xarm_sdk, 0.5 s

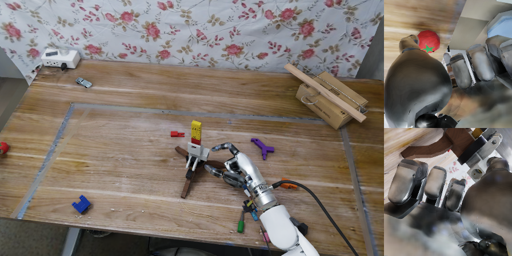R 504 -67 110, 31 95 1, -95 31 4, 52, tips 26 -128 249, 26 -191 248, 29 -143 144, 51 -138 138, 63 -148 117. L 549 674 35, 21 -15 -97, 60 80 0, 61, tips -51 135 232, -49 207 231, -14 157 133, 6 159 130, 23 168 117. Camera 36 -36 891, 60 4 -80, 6 -100 0
right.set_servo_cartesian([504.0, -66.7, 110.2, 70.6, 87.8, 142.7])
right.set_gripper_position(462)
right.move_thumb(26.3, -128.0, 248.7)
right.move_index(26.5, -191.3, 248.0)
right.move_middle(28.6, -142.8, 144.4)
right.move_ring(50.8, -138.5, 137.7)
right.move_little(63.1, -148.3, 117.0)
left.set_servo_cartesian([549.1, 674.1, 34.7, 179.9, 15.0, 142.9])
left.set_gripper_position(550)
left.move_thumb(-50.6, 135.5, 232.0)
left.move_index(-48.9, 207.1, 231.3)
left.move_middle(-14.1, 157.2, 132.9)
left.move_ring(5.7, 159.4, 129.9)
left.move_little(23.5, 168.4, 117.1)

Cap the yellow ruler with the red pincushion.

right.set_gripper_position(483)
right.move_thumb(26.4, -128.3, 248.6)
right.move_index(26.6, -191.0, 248.0)
left.set_servo_cartesian([556.5, 665.3, 9.4, 180.3, 15.1, 144.1])
left.set_gripper_position(459)
left.move_thumb(-49.1, 138.7, 231.8)
left.move_index(-48.0, 205.0, 231.3)
left.move_middle(-14.1, 157.3, 132.8)
left.move_ring(5.7, 159.3, 130.0)
